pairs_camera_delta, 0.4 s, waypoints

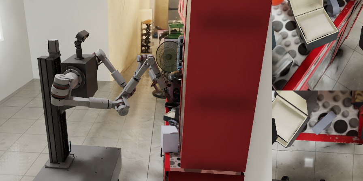R 224 66 1866, 42 86 30, -4 34 -94, 78. L 197 9 2039, 35 84 -42, -89 15 -44, 78. Base. Head 0 35. Camera 884, 0 -94 -34

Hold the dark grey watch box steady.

R: position x=-1 y=+0 z=+0 rotation rx=+0.1 ry=-0.4 rz=-0.4 | L: position x=+0 y=+0 z=+0 rotation rx=-0.2 ry=+0.1 rz=-0.4 | base forward=+18 left=+7 turn_left=+0.0 | head pan=+0.0 tilt=-0.1
